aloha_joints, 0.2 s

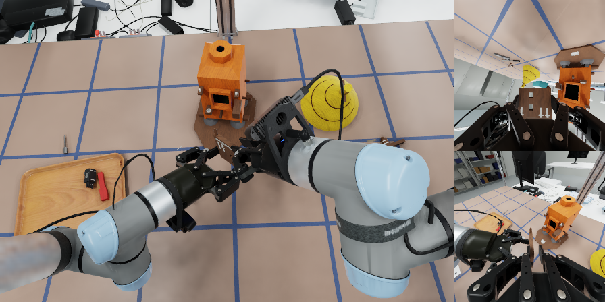R joints 104 -102 135 -167 -68 -21, 417 -26 280, 50 53 -69, 69 -72 -4, 22. L joints -101 -109 -145 47 56 -177, 424 -3 211, 60 -71 -37, 69 69 -22, 72. Camera 166 -19 798, 42 4 -91, -3 -100 -5
[-1.769, -1.903, -2.528, 0.817, 0.969, -3.087, 0.82, 1.822, -1.773, 2.354, -2.906, -1.190, -0.368, 0.26]

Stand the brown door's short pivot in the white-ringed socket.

[-1.770, -1.903, -2.528, 0.817, 0.969, -3.087, 0.36, 1.772, -1.848, 2.379, -2.843, -1.179, -0.387, 0.25]
